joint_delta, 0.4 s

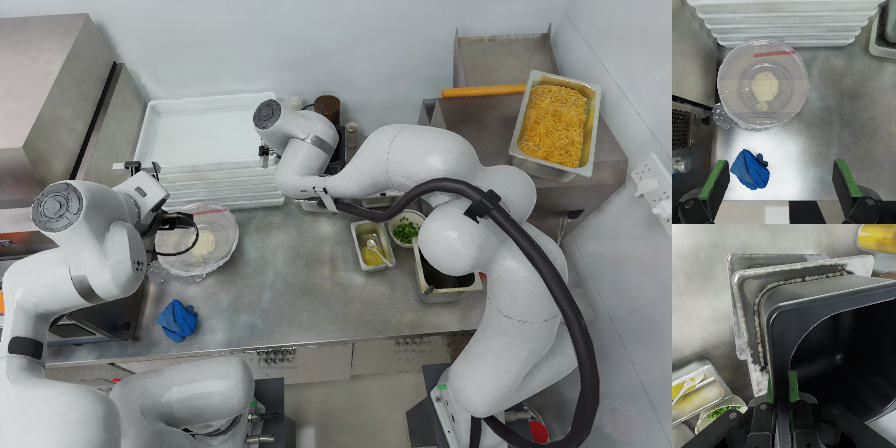R joints 20 25 21 -94 -38 119 -23, 603 43 256, 34 -25 -91, 92 -10 37, 12. L joints 6 -62 7 -160 2 126 11, 345 376 395, 47 1 -89, 0 -100 -1, 91. Camera -123 23 1099, 53 -3 -85, -8 -100 -2

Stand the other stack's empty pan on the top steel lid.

R499491497485502510500489
